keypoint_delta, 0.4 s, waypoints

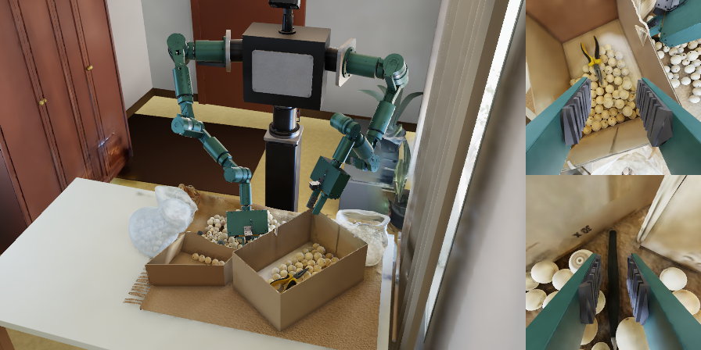R -51 1292 1368, 5 80 -59, -100 0 -10, 23. L 173 1070 1367, -42 86 -29, -32 16 93, 40. Camera 1335, 0 56 83, 100 0 0

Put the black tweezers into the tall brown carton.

R500523499496500499505500499 L500500500499500504501499496
